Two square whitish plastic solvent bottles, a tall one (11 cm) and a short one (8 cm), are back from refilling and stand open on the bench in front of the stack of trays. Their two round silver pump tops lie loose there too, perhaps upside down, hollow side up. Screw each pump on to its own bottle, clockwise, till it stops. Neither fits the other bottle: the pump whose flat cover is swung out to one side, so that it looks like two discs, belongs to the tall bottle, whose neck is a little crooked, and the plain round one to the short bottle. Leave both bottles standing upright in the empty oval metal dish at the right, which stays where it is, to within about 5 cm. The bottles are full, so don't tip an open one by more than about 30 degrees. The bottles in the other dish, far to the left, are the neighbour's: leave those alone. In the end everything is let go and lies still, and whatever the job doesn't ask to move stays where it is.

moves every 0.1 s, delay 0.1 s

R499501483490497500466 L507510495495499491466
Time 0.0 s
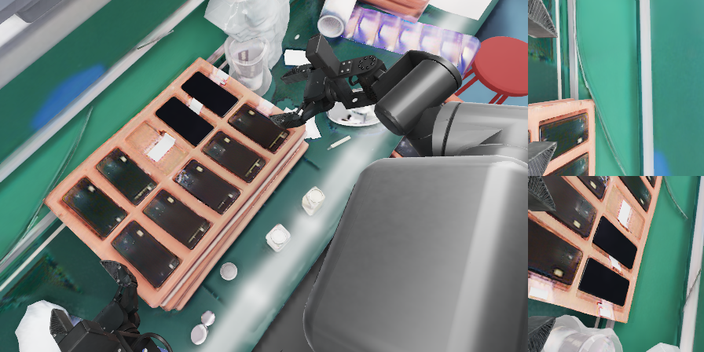C570 R502660356422560520526501597108e604645290 L406659255426527561564501577109e519651167

R498503466479494499466 L513521490490498482466
R495498456473493500471 L521517484487497476471
R494498449470490503487 L529519479484496472486e457511538
R495496472482495500500 L519506487490497483500e464506524
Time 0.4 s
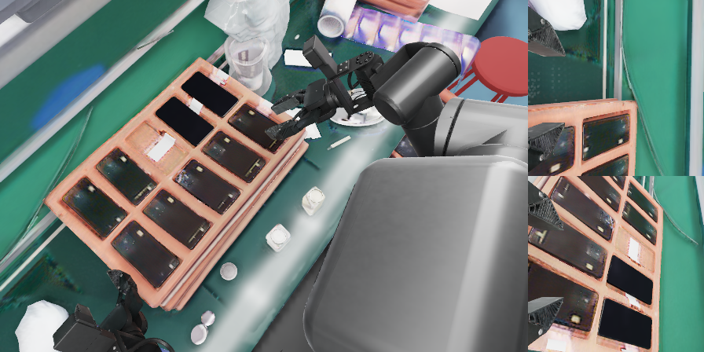C570 R499661335420559485511538592075e601646296 L416672248439562550560495580075e512652172

R500502474479497495500e522477549 L523498478491497485500e453493483
R502500481484498495500e522476546 L517503486492498486500
R503498461471494495500e517478543 L533512471485497475500e431471447
R502497443461491496500e509483536 L552508459479495464500e406433406
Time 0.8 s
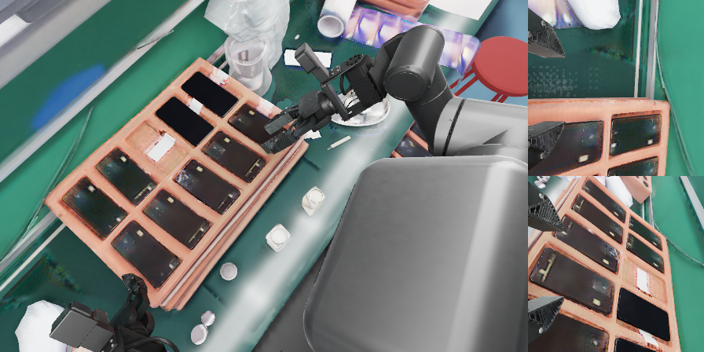C570 R497663327423557471508554584075e604643304 L421673248446572544559495580075e498650170

R501498432453490496500e503488528 L571507442473493453500e382385384
R500500428450489495500e498493520 L587524423463490442500e381370398
R499505433454489495500 L597542401453487433500e390366422
R498509444464490496500 L584569392448484434500e414393454
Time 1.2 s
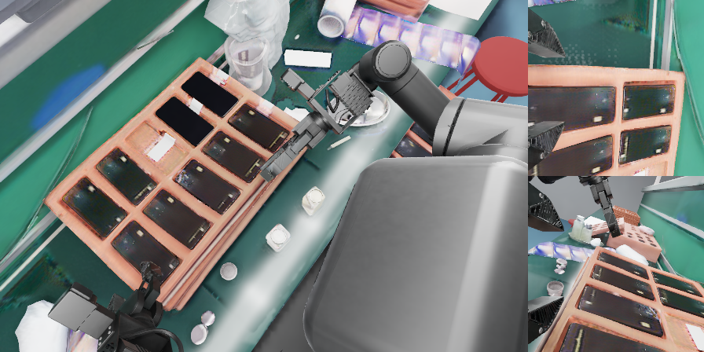C570 R496662300431528433501593537075e604640311 L439669253471585545564482574075e477635155

R496504447467491498500e488505502 L564584390447482441500e439427483
R496502461476494499500e494500507 L537572409457484458500e463458499
R501507473485495498500 L515549446474490477500e480484508
R500503488492497499500 L502520484491497493500
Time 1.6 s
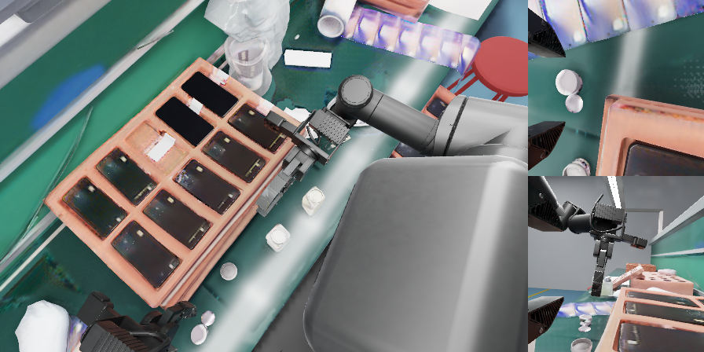C570 R495663283439501421498600502075e601642312 L455693224520598495544495590075e459617150

R499501497e499499504 L500503501
Re502497504
hold
hold
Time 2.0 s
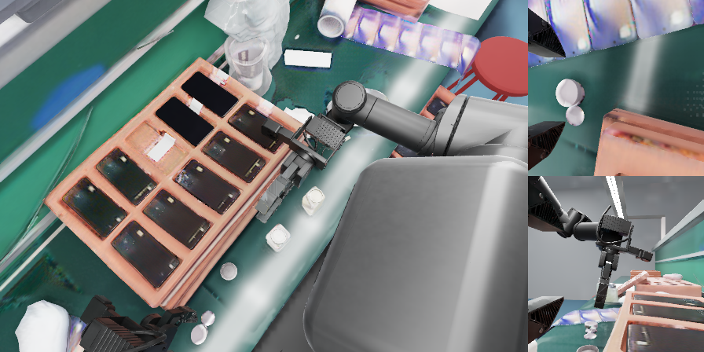C570 R494663283439499421499600500075e600642313 L455694225521598494544496590075e458617152

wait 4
L505513500500503501500
L509525500501506501500
L513528500500506499500
L510526499499504499500e495500507
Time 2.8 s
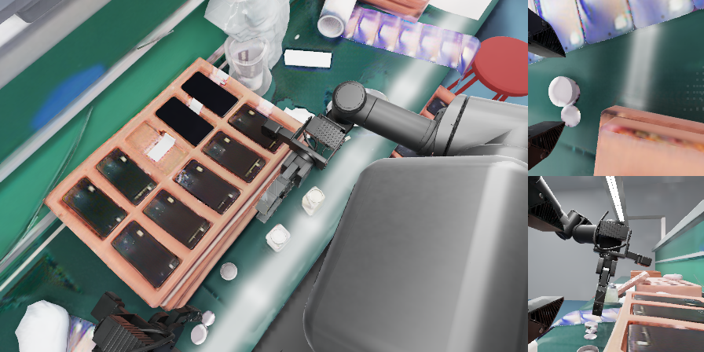C570 R494663283439499421499600500075e600642313 L457701225520598493550496587075e458619154

L506515500e494495504
L499504497
L498500499
hold
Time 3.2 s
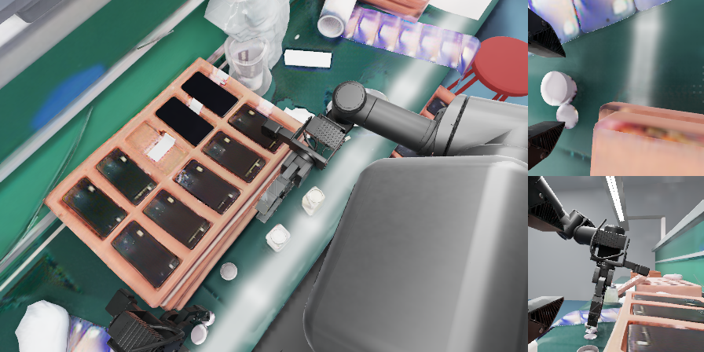C570 R494663283439499421499600500075e600642313 L459705225521598493552496586075e457619155

hold
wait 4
L500500500500500500460
L500500500500500500460
L500500500500500500462
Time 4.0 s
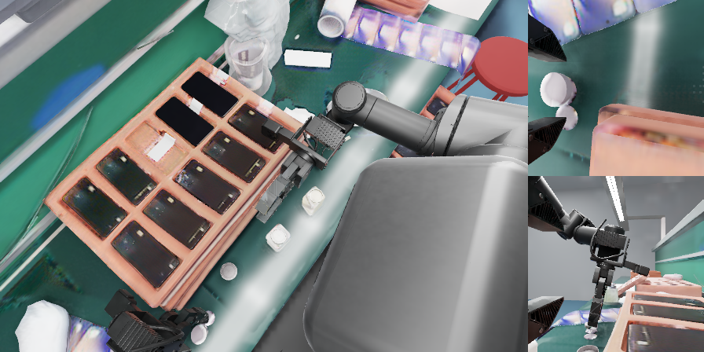C570 R494663283439499421499600500075e600642313 L459705225520598493551496586048e457619155

L500500500500500500481
L500500500500500500488
L500500500500500500488
L500500500500500500488
L498484501504503501490
L496467502508505502490
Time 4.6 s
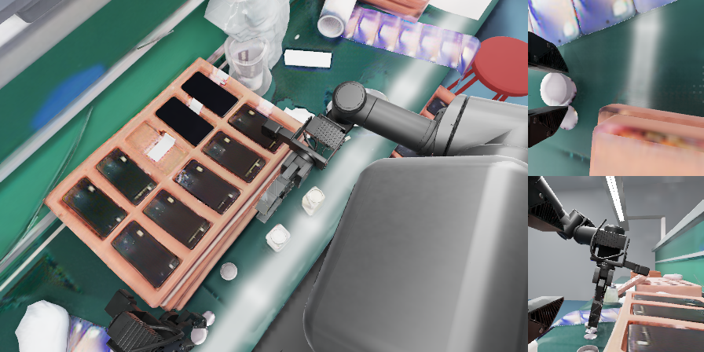C570 R494663283439499421499600500075e600642313 L459703225520598494553494585041e457616152

L496451503518511505490
L500445503527517507490
L503450503529518508490
L506460507526517508490
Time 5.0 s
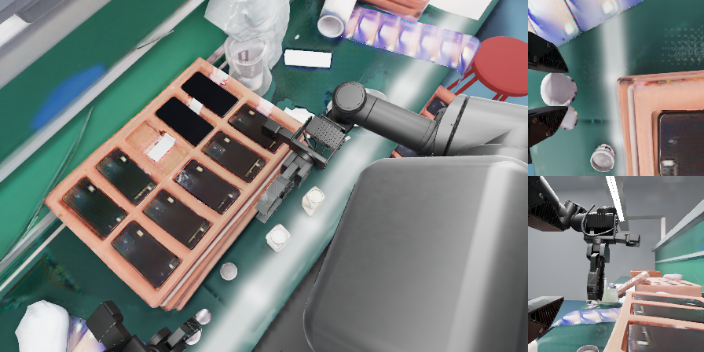C570 R494663283439499421499600500075e600642313 L458683228515595526569471566041e459601140

L507476504515511505490
L511483511517511505490
L517483524526516506490
L524485529528519507490
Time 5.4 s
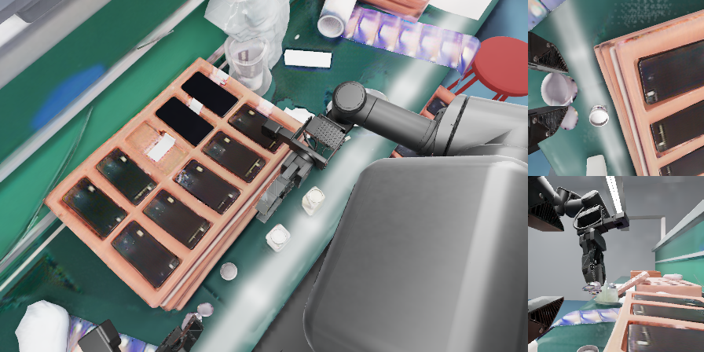C570 R494663283439499421499600500075e600642313 L461673235515583554583460538041e464586131

L528491531527519506490
L529493532528518505490
L527494532528517505490
L526495532528517505490
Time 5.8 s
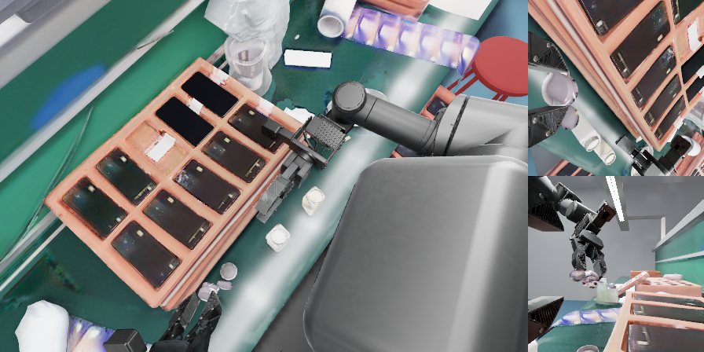C570 R494663283439499421499600500075e600642313 L470669248526559576592461500041e466584130

L524495533528517505490
L522495534528517505490
L520494535528516506490
L518494533527515506490
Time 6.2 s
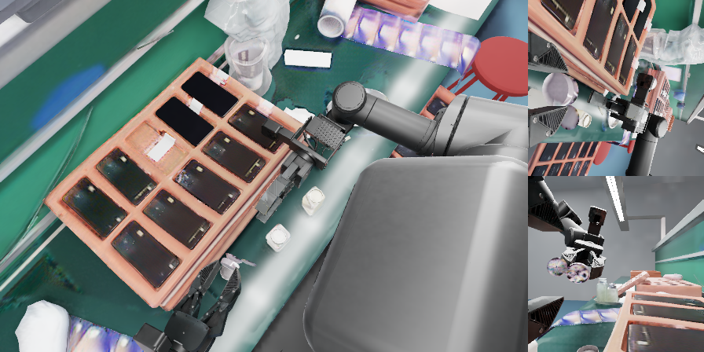C570 R494663283439499421499600500075e600642313 L483664264548522585588480456041e468608137

L517495531525514505490
L510497524518510504490
L505498517512506503490
L500500509506503501490
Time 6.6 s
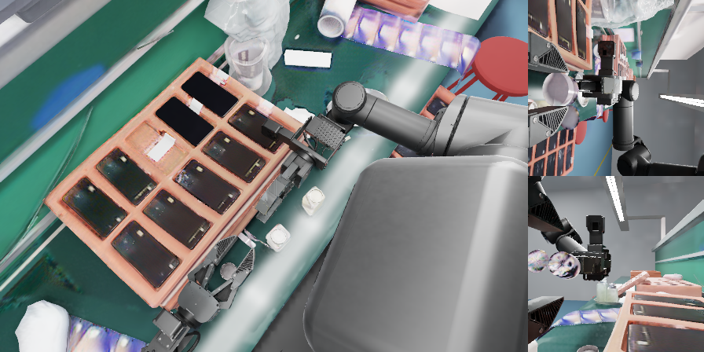C570 R494663283439499421499600500075e600642313 L489662274561501579579500439041e470626147

L499501504
L498501501
hold
hold
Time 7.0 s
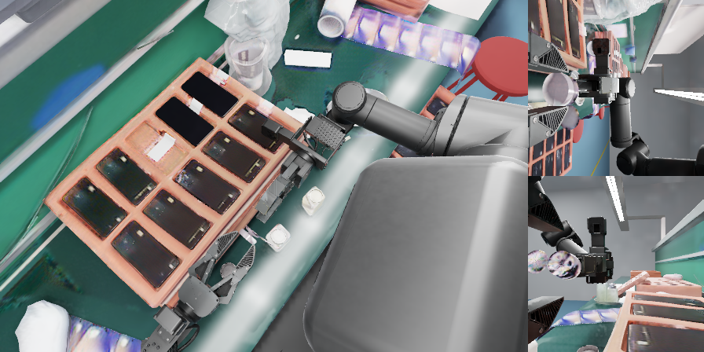C570 R494663283439499421499600500075e600642312 L489662274562500579579501438041e470629150

R495499486
R490497473501501500500
R488495469e504500497
R487496475e501497505
R495500485
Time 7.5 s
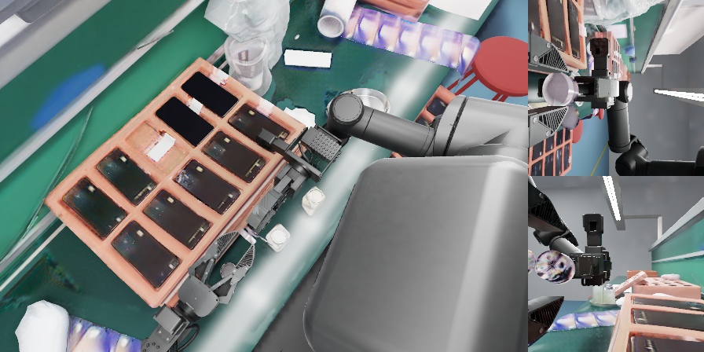C570 R489663274438500422500600500075e600643311 L489662274562500579579500438041e470629150

R499498493
R499497499
R499497499
R499498499
R499498499
R499498499
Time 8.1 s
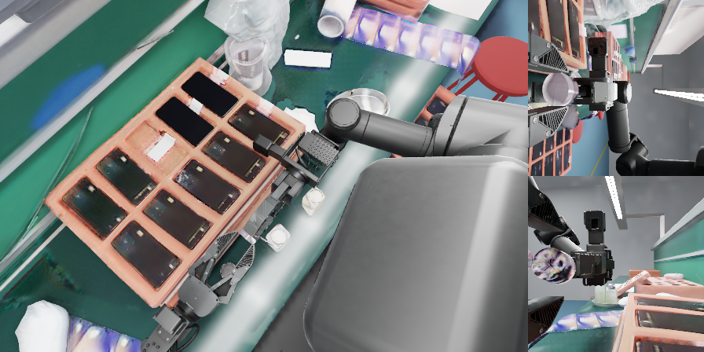C570 R489663272438500421499600500075e600643311 L489662274562500579579500438041e470629150

hold
hold
hold
hold
R500500500500500500460
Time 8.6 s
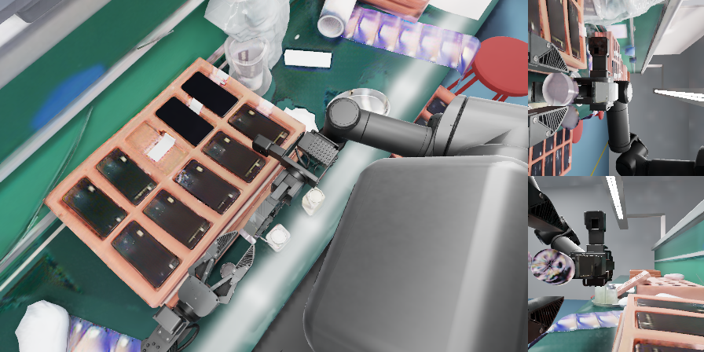C570 R489662272439500421499600500075e600643311 L489662274562500579579500438041e470629150

R500500500500500500460
R500500500500500500463
R500500500500500500481
R500500500500500500487
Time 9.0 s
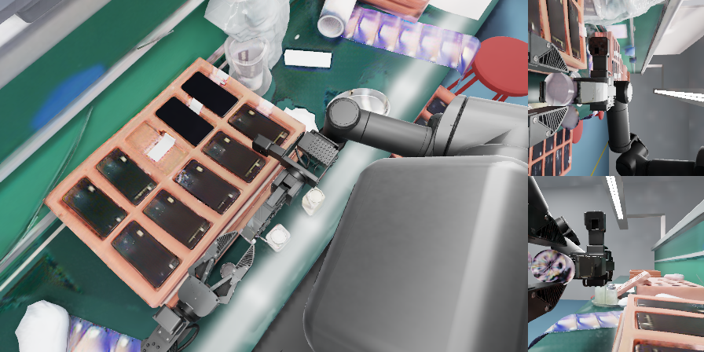C570 R489662272439500421499600500042e600643311 L489662274562500579579500438041e470629150

R500500500500500500487
R500500500500500500487
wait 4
L500500500500500500540
R501500500 L500500500500500500540
R506501506506496500490 L497500495500499500535
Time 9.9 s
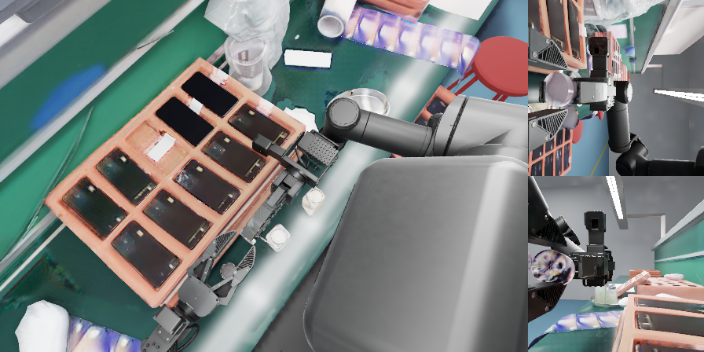C570 R489662272439500421499600500042e600641314 L489662274562500579579500438067e470628150

R511502512512492501490e499482536 L494500491500499500517
R509502512522487502490e490476551 L490501485499500500506
R510506506529481501490 L486501481
R508502504529479502490 L490509482495501504500
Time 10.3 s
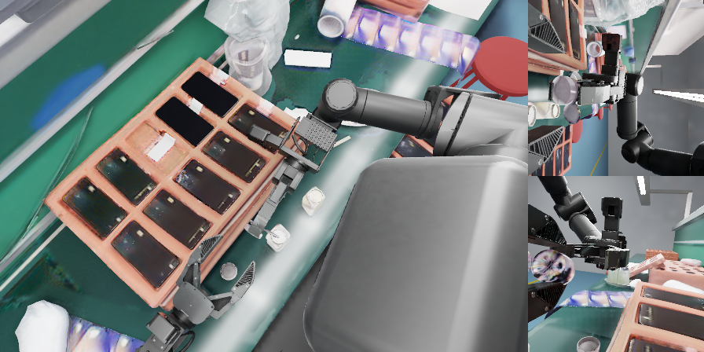C570 R494665275454524414497596528042e596635328 L485662270562500579579500438083e469626148

R505502506530480503490 L496516485491501507500
R505502506530480503490e464466544 L506518496489502509500
R506501507529480503490e460462542 L514520504488503510500
R508503508530480503490 L518518507488503510500
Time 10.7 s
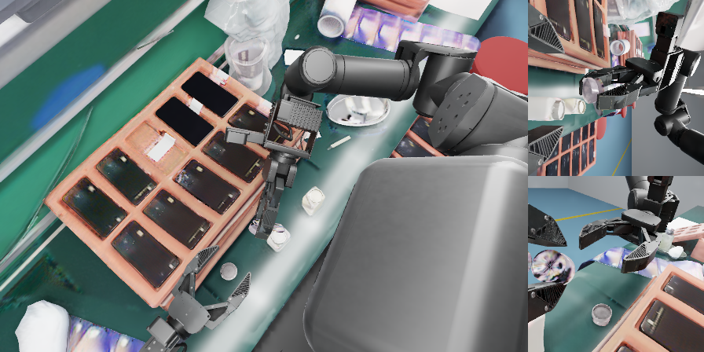C570 R497667277477559423483575563042e581624344 L486670267562519576577501437083e467621145

R507502506530479503490 L517519507487503510500
R506502506530479503490e445465519 L517518507488503510500
R505502506530479503490e442461514 L516516507489503510500
R506502508530479502490 L515514507490503508500
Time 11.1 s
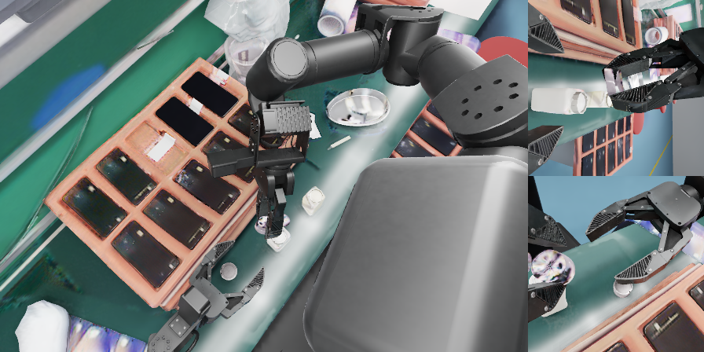C570 R500669280495588452461542582042e561611352 L493679269560543568575500434083e465620146

R506502507530479502490 L514512507491503507500e500509509
R505502506528481502490 L511510505493502506500e501510508
R506502505526482501490 L510507504495501504500
R505502505519486501490e456462487 L506507502496501503500
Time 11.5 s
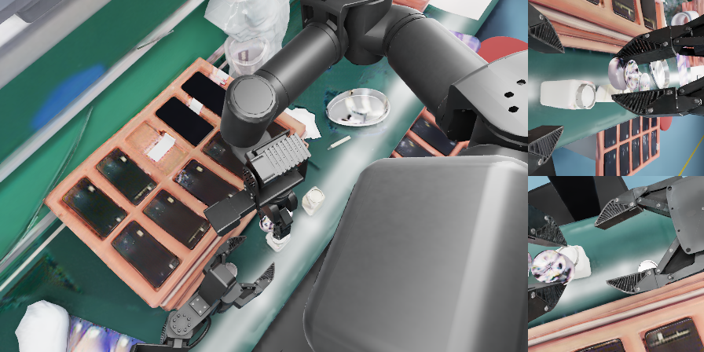C570 R503670283502600491439509578042e539598351 L497684271557555561573500432083e464623150

R504501504513490501490e469465489 L505504503497501503500
R500499505508496501490 L502502501
L502499501
hold
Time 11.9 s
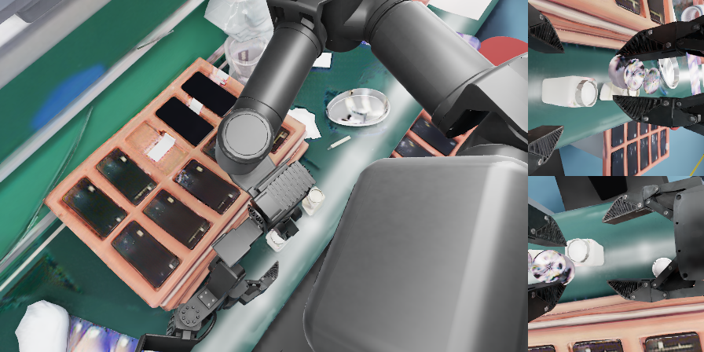C570 R504671283502600502432500574042e529589348 L499684272556558559573500431083e464624152

hold
hold
L507510507
L515519514500502500500
L521525517
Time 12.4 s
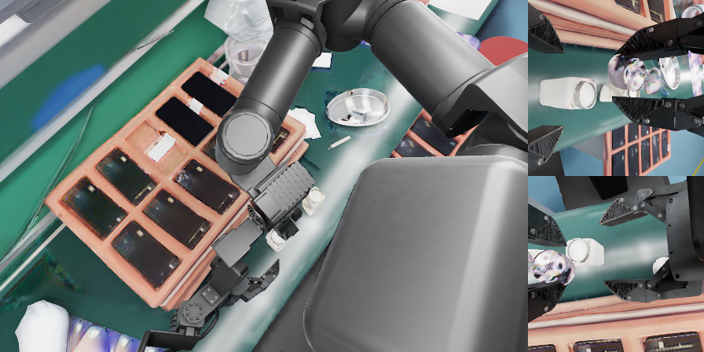C570 R504671283502600502432500574042e529589348 L501688275556558559572501431083e465627155

L521527518500503499500
L519523515
L515519511
L508510506
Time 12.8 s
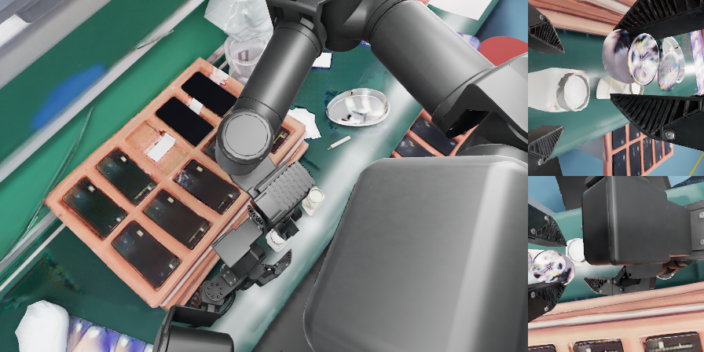C570 R504671283502600502432500574042e528589348 L509697282558558558570501429083e467634162

L504504501
L500502499
L500502499
hold
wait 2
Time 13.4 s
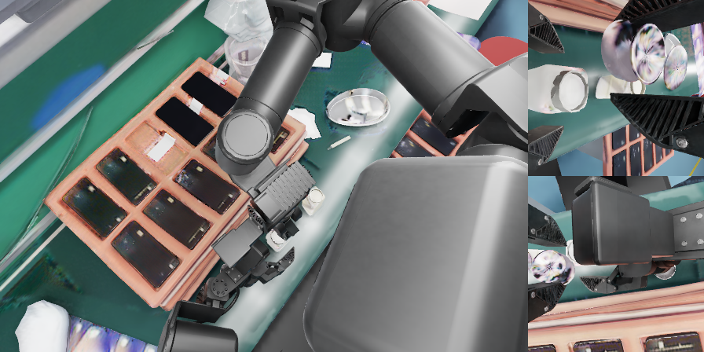C570 R504671283502600502432500574042e528589348 L509698282558558557570500429083e468635163

hold
hold
L500500500500501500460
L500500500500501500460
L500500500500500500460
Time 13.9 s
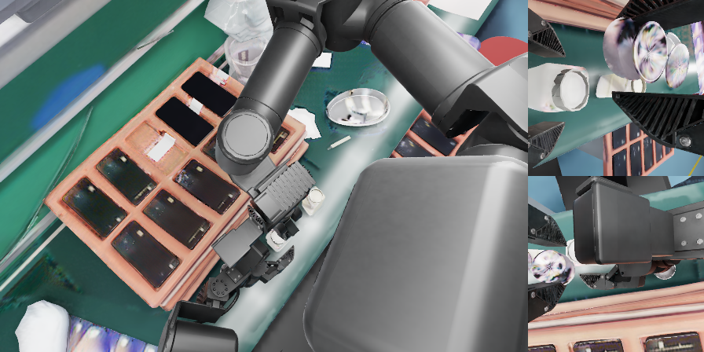C570 R504671283502600502432500574042e528589348 L510698282559557557570500428056e468635163

L500499500500500500471
L500499500500500500482
L500499500500500500485
L500499500500500500485
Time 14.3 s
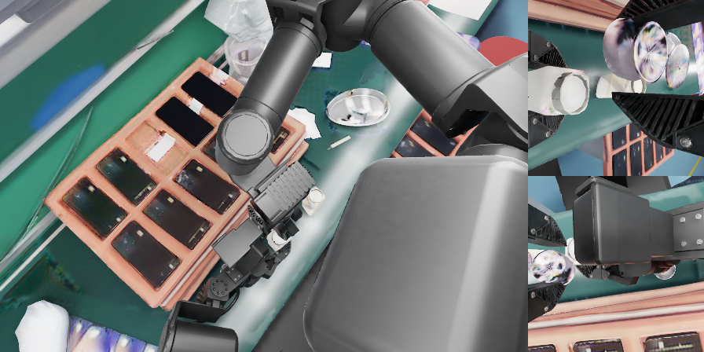C570 R504671283502600502432500574042e528589348 L510698282558558557570500429043e469635163

L500499500500500500485
R501502500 L499492503502498498490
R502504499 L499484506505496496490
R502506498 L499486512509492493490
R504506498e499493500 L499492516512489489490
R504504498e499491501 L499499512509490490490
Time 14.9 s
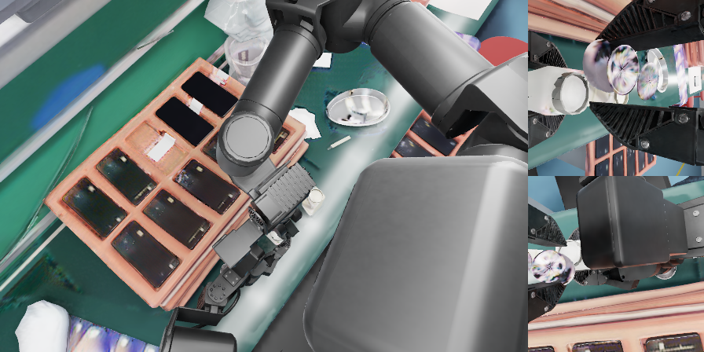C570 R505673283502600502433500574042e528589348 L509692287557544569577501436043e471636161

R502501500 L499501508506492493490
R502501499 L499499505503496496490
R502501498
R502501498
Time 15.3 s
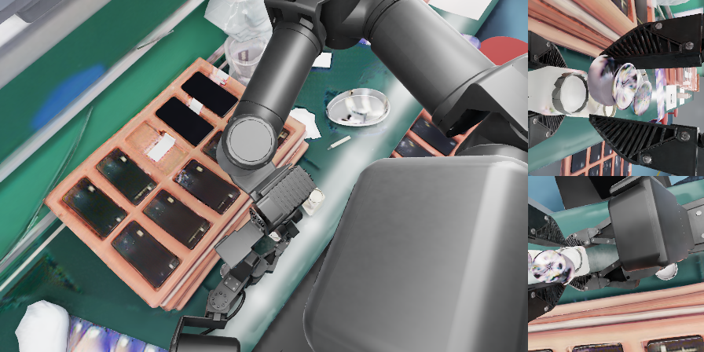C570 R504673283502600503433499574042e528588348 L509692289555537575581499441043e475638160

R502501498
R503500499
R503500499
R502500499
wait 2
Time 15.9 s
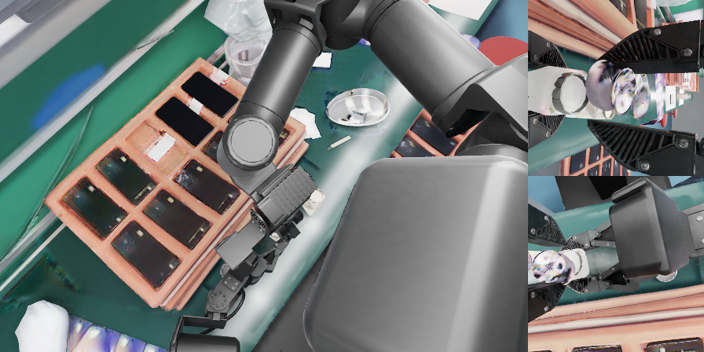C570 R505673283502600503432500574042e528589348 L509692289555537575581498441043e475638160

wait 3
R502508498501503502490
R504516496502506503490
R506517497502503501490
R504514499e496500497
R501511499e496496498
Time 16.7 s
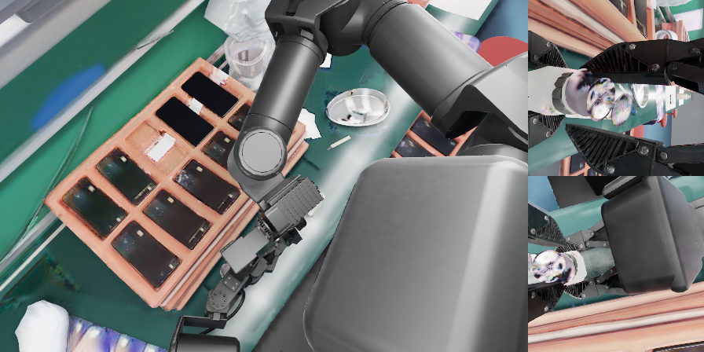C570 R506679282499600505436496577042e528591347 L509692289555537575581498441043e475638160

R500508501
R500505500
R499502500
hold
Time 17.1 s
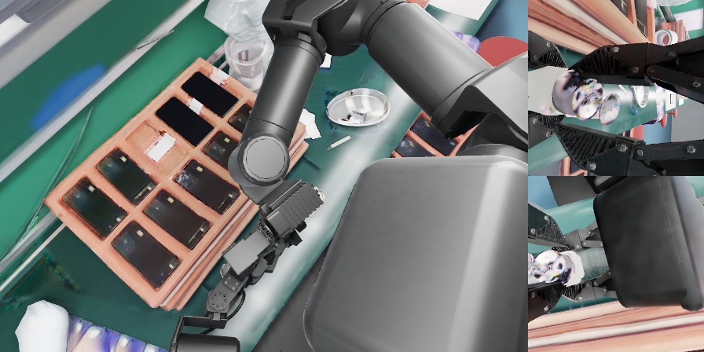C570 R506681282499600505436496577042e528591347 L509693289555537575581498441043e475638160

hold
R499501500500501499514
R499501500500501499507
R500501500500500500505
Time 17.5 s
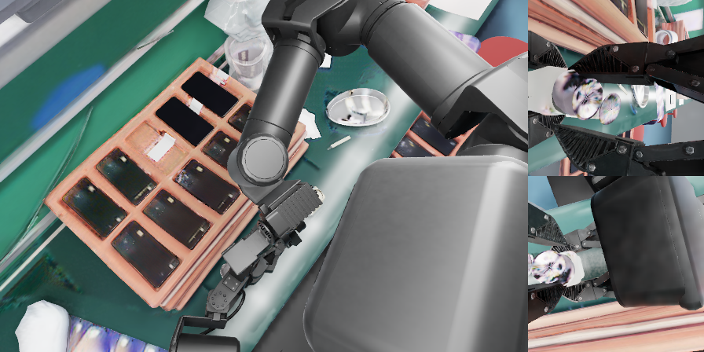C570 R506681281500600505436496577049e527591347 L509693289555537575581498442043e475638160

hold
hold
hold
R498497500
R496494499500501499500
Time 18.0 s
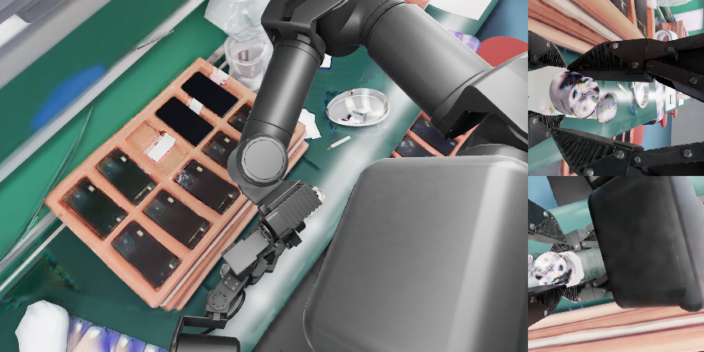C570 R506681281500600505436496577049e527591347 L509692289555537575581498441043e475638160

R495495499
R494498500
R497499500
R498499500
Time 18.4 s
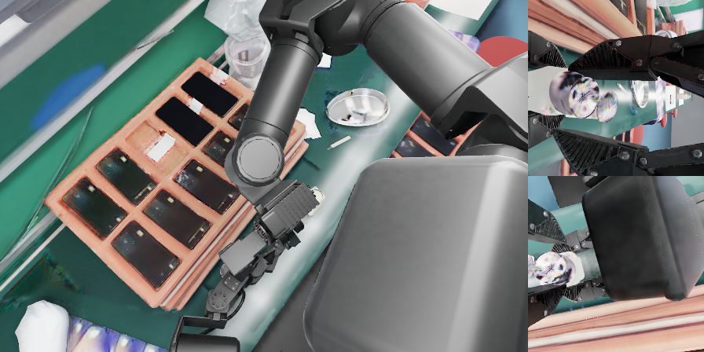C570 R505680281501600505437497577049e526590346 L509692289555537575581498441043e475638160

R498499500
R498499500
R498499500
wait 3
R499500500501499501480
R498500500501499501480
R499502501501499501485
R499504501500499501488
